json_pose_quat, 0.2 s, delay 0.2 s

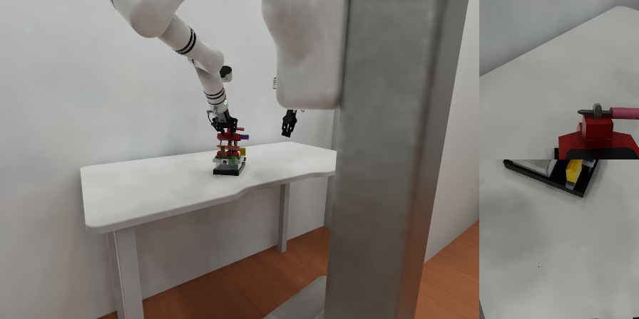R 290 -203 129, 7 20 -98, 92 -38 -1, 33. L 311 81 155, 50 -55 -67, -74 -67 0, 28. Camera -428 576 273, 78 -58 -24, -60 -80 0
{"right": {"position": [0.290, -0.203, 0.129], "rotation": [0.066, -0.827, -0.552, -0.086], "gripper": 0.033}, "left": {"position": [0.311, 0.081, 0.155], "rotation": [0.165, 0.835, -0.370, 0.372], "gripper": 0.028}}

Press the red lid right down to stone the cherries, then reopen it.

{"right": {"rotation": [0.067, -0.827, -0.552, -0.086], "gripper": 0.034}, "left": {"position": [0.304, 0.089, 0.141], "rotation": [0.168, 0.831, -0.367, 0.382], "gripper": 0.021}}
